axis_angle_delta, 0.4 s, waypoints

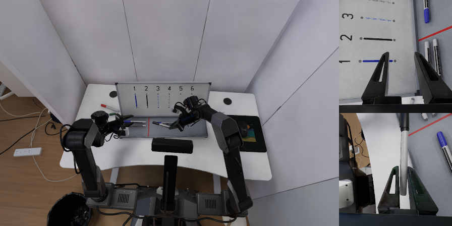R 347 11 143, -14 75 -64, 89 -19 -42, 13. L 366 231 154, 62 -71 -35, -53 -4 -85, 37. Camera -109 5 1059, 51 2 -86, 8 -100 3

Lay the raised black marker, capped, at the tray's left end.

right position: 0.0 0.0 0.0; rotation: -0.44 0.89 -0.09 0.1; gripper: 0.0
left position: -0.1 -11.5 -1.3; rotation: 0.17 -0.31 -0.94 13.8; gripper: 3.8
